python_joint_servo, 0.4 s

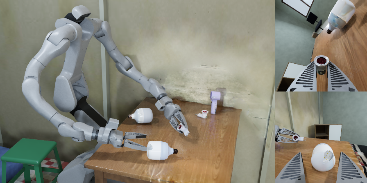R joints -99 -45 -6 -87 40 25 16, 512 -321 92, 92 34 -19, 34 -94 0, 119. L joints 49 19 41 -72 38 -9 -16, 658 -84 81, 65 -65 -39, -56 -7 -82, 35. Camera 961 -1668 885, -32 88 -34, 94 34 0
right.servo_j([-1.730, -0.783, -0.105, -1.516, 0.699, 0.444, 0.275])
right.gripper.move(0.119)
left.servo_j([0.852, 0.336, 0.712, -1.251, 0.663, -0.156, -0.277])
left.gripper.move(0.035)

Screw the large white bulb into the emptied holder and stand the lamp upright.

right.servo_j([-1.992, -0.929, 0.020, -1.869, 0.748, 0.274, 0.122])
right.gripper.move(0.120)
left.servo_j([0.891, 0.342, 0.638, -1.296, 0.524, -0.135, -0.389])
left.gripper.move(0.000)
